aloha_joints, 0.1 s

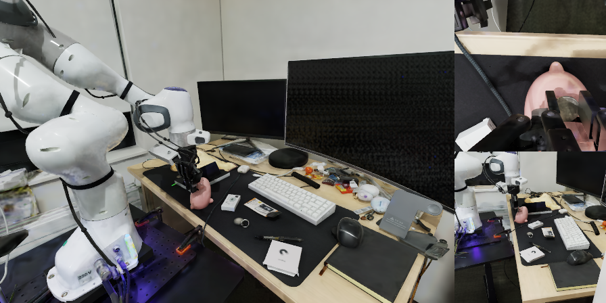R joints -56 -48 77 -173 72 133 -38, 283 -15 88, 4 -1 -100, 19 98 0, 23. Camera -214 -557 488, 75 56 -35, 59 -81 -4
[-0.984, -0.835, 1.343, -3.011, 1.256, 2.328, -0.663, 0.26]

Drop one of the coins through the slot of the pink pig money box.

[-1.000, -0.831, 1.349, -3.001, 1.255, 2.329, -0.667, 0.15]
